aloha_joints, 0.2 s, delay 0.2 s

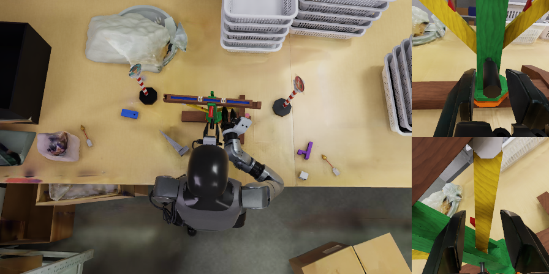R joints -32 -28 46 -29 64 -15 -56, 324 -41 162, 97 15 -20, -2 -75 -66, 34. L joints -10 11 -51 -10 -4 -3 53, 276 14 98, 100 -1 -3, -1 -100 5, 29. Camera -48 9 1340, 21 2 -98, 10 -100 0
[-0.179, 0.199, -0.896, -0.176, -0.076, -0.057, 0.929, 0.36, -0.567, -0.493, 0.811, -0.498, 1.111, -0.259, -0.975, 0.41]

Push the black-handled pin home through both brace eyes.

[-0.129, 0.212, -0.931, -0.207, -0.041, -0.068, 0.957, 0.36, -0.567, -0.493, 0.811, -0.498, 1.111, -0.259, -0.975, 0.42]
